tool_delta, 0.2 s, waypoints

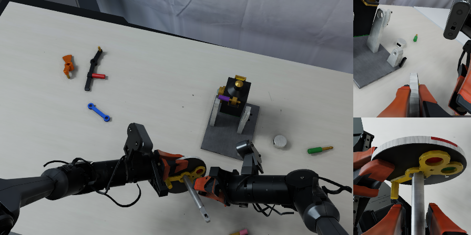R 57 758 182, -83 54 16, 50 83 -23, 26. L 9 753 239, 92 32 23, 36 -43 -83, 8. Camera 895, 0 91 42, 100 0 0

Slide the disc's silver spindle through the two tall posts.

R507500474499501502499 L537508485501513506492
